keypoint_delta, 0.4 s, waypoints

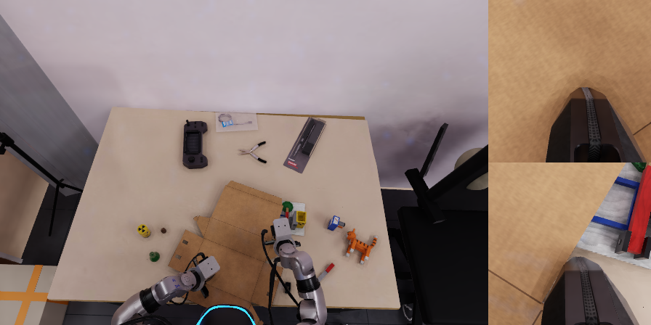R 132 1060 296, -13 77 62, 98 1 19, 0. L -88 1084 170, 47 82 31, 55 0 -83, 0. Camera 1098, 1 87 48, 100 -2 0

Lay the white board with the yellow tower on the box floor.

R476505533492491508492491510 L500503499499500499499500499
